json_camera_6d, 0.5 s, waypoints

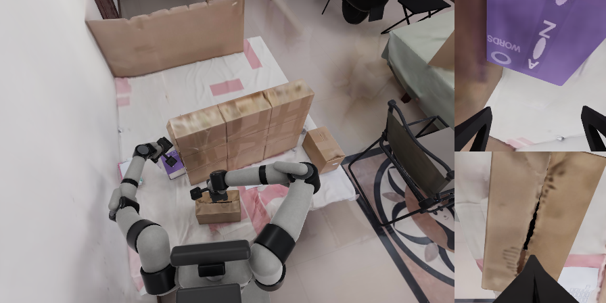R -44 201 1105, -2 56 83, -28 -80 53, 0. L -342 -1 1327, -5 12 99, -68 72 -12, 82. Camera 1228, -2 -54 -84
{"right": {"position": [-0.044, 0.201, 1.105], "rotation": [-0.961, 0.218, -0.172, -0.277, -0.801, 0.530], "gripper": 0.000}, "left": {"position": [-0.342, -0.001, 1.327], "rotation": [0.732, 0.679, -0.047, -0.679, 0.724, -0.120], "gripper": 0.082}}

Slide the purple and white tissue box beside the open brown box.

{"right": {"position": [-0.044, 0.201, 1.105], "rotation": [-0.961, 0.218, -0.172, -0.277, -0.802, 0.530], "gripper": 0.000}, "left": {"position": [-0.355, 0.018, 1.370], "rotation": [0.824, 0.566, -0.007, -0.561, 0.816, -0.139], "gripper": 0.090}}
